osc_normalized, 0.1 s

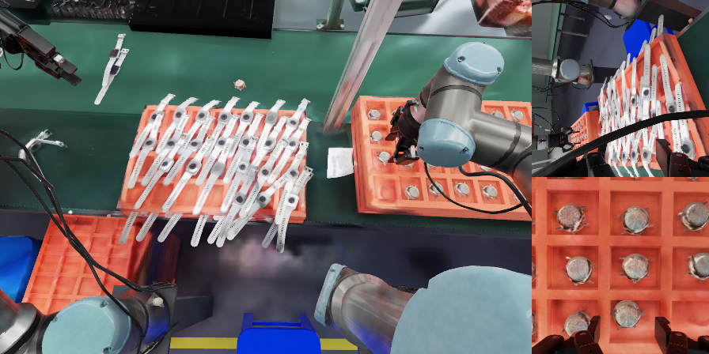R 422 -329 121, 4 0 -100, -100 3 -4, 60. L 535 456 258, -37 -78 -50, 22 45 -87, 53. Camera 72 -6 755, 39 1 -92, 2 -100 0

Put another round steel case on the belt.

[0.003, 0.000, -0.033, 0.001, 0.012, -0.001, 0.06, 0.000, 0.000, 0.000, 0.000, 0.000, 0.000, -0.20]
